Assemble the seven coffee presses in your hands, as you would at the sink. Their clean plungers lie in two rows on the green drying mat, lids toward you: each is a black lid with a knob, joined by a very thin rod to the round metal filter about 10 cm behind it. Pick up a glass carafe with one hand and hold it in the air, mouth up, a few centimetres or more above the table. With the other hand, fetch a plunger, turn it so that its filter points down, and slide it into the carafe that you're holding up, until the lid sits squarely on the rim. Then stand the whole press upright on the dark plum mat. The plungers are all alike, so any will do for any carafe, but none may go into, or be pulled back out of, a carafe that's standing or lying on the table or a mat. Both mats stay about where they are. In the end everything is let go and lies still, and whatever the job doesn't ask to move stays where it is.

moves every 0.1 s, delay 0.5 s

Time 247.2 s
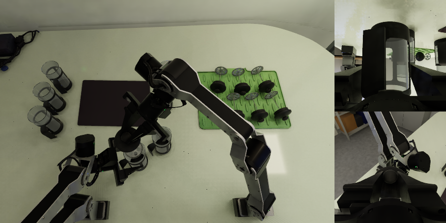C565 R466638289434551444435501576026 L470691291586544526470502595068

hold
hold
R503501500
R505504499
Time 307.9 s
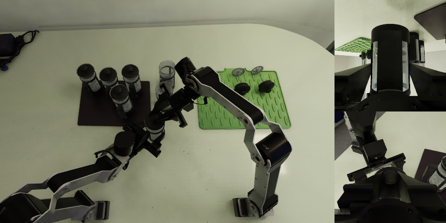C565 R482668316422551464460502591026 L484690319557543570423499563069

R522486510503499499500
R531486515507498498500
R544498520514497495500 L493500501500498500490
R552511522521495492500 L486501502
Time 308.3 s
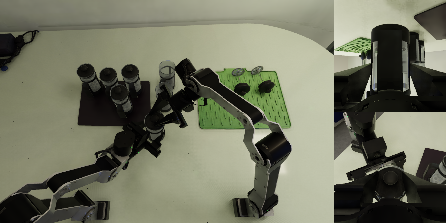C565 R483669316422551463459503591047 L484690319557543570423499563069

R558518523523494491500 L466503505499494500490
R558518521523493491500 L450505507499490500490
R557521520522492490500 L436505509500487500490
R557522520523491490500 L432506509500487500490
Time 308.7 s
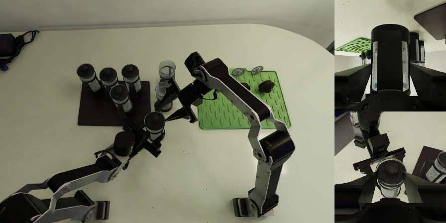C565 R494665321425557467455493589047 L484690318557543570422499563069

R557522521523491490500 L429506513500485500490
R557522521522492490500 L429505515500484500490
R557522521522491489500 L431503522499484500490
R557523521522490489500 L433502527499485500490
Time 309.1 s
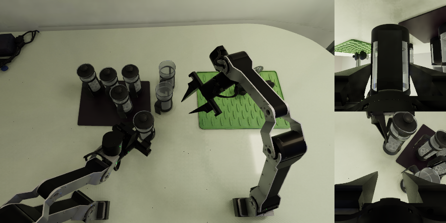C565 R517673331436575482443470576047 L469691320551543575417500556069

R557523521522490489500 L437501537499486500490
R557523521521491489500 L440502542499487500490
R557523520521491488500 L443503546499488500490
R557523521521491488500 L444506547499489499490
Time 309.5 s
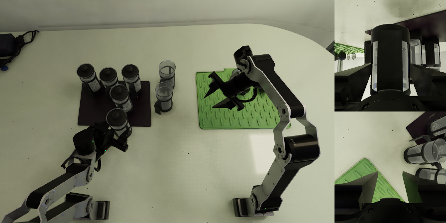C565 R540682342448586501428456554047 L443692325537543582409500541069

R553522519519491489500 L451508544500490499490
R550522517517492489500 L457511539500491500490
R535519511511495492500 L473517526500495500490
R522514506507497496500 L484521515500497499490
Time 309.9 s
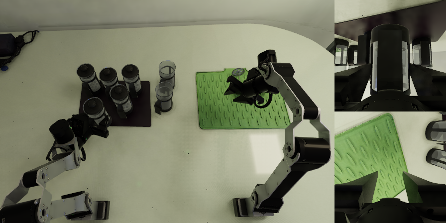C565 R560689351459589520416454529047 L424693336525543587404500528069

R508507502503498498500 L493521505
R502504500 L497518501
R499502500 L498510500
L498506500
